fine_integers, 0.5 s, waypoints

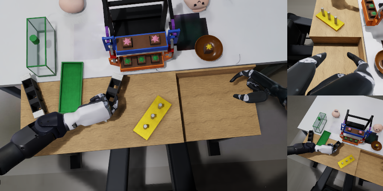R 426 -279 170, -5 74 -67, 100 5 -2, 41, tips -4 91 169, -5 150 186, -15 93 120, -33 96 122, -55 97 120. L 441 120 105, 81 -31 -50, -28 -95 13, 35, tips -1 107 159, -1 165 168, 8 104 106, 27 105 107, 46 109 109. Camera 223 20 1014, 23 -2 -97, -7 -100 0
42590,-27943,17050,-16760,-17493,-7222,4060,-356,9132,16928,-483,14954,18612,-1549,9293,11992,-3332,9561,12216,-5474,9662,11952,44097,11964,10525,25037,-2725,14145,3518,-91,10707,15933,-53,16513,16764,835,10361,10608,2708,10482,10684,4575,10907,10944

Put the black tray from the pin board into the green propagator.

42597,-27938,17062,-16759,-17490,-7241,4608,-356,9129,16929,-480,14897,18608,-1548,9296,11977,-3332,9561,12216,-5474,9662,11951,49647,24423,9609,26181,713,15022,0,-99,10620,15956,-53,16514,16764,835,10361,10608,2708,10482,10684,4575,10907,10944
